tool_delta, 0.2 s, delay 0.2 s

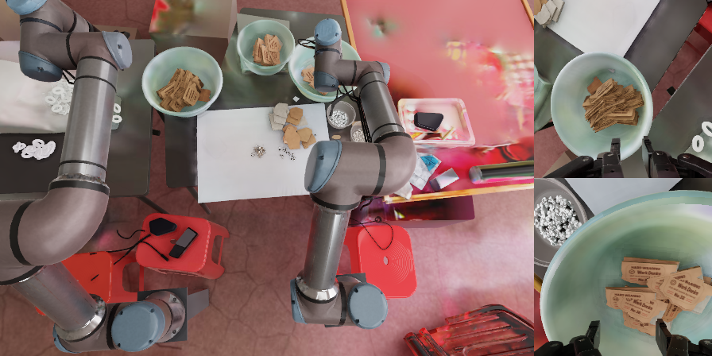R 295 991 746, 31 92 26, -81 11 57, 60. L -411 797 613, 23 95 22, -72 32 -61, 25. Camera 1108, 4 95 30, 100 -4 0

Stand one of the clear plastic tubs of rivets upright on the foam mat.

R533423432499509466472 L500500500500500500500
